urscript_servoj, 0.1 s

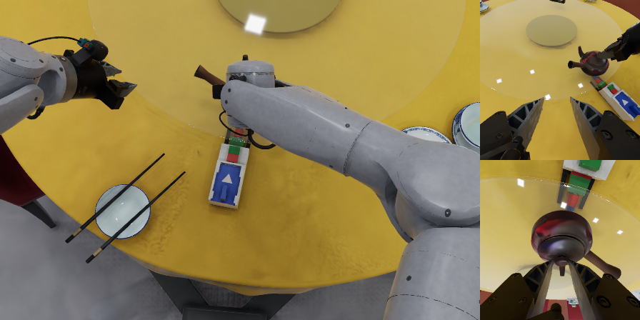R joints -14 -70 -12 -74 -52 -21 52, 561 -31 118, 50 5 -86, -10 99 0, 23. L joints -5 -28 26 -93 -84 30 -9, 518 208 192, 47 -39 -79, -63 -78 1, 43. Camera 130 -48 940, 31 3 -95, 8 -100 0
servoj([-0.2368, -1.2167, -0.2060, -1.2972, -0.9124, -0.3601, 0.9008]) # right
rq_move(185) # right
servoj([-0.0807, -0.4950, 0.4474, -1.6293, -1.4660, 0.5258, -0.1550]) # left
rq_move(121) # left

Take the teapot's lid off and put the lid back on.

servoj([-0.2370, -1.2191, -0.2059, -1.2955, -0.9122, -0.3597, 0.9009]) # right
rq_move(130) # right
rq_move(122) # left
